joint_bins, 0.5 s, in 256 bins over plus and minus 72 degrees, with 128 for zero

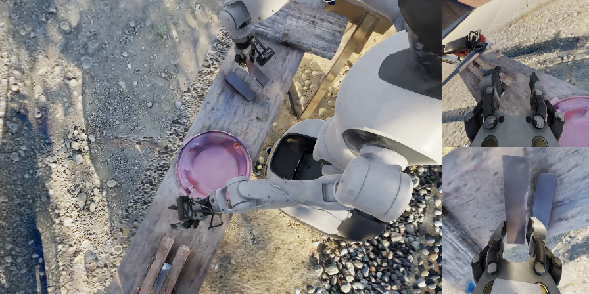R joints 13 -82 -57 -53 -103 -37 -62, 432 -135 72, -36 13 -93, 34 94 0, 43. L joints 91 -97 -116 -111 109 8 -29, 408 533 174, 68 68 -28, 61 -74 -28, 55. Camera 288 415 1106, 9 -18 -98, -90 -44 0

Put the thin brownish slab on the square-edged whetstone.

128 128 128 129 128 128 128 0 144 138 138 123 131 119 147 118
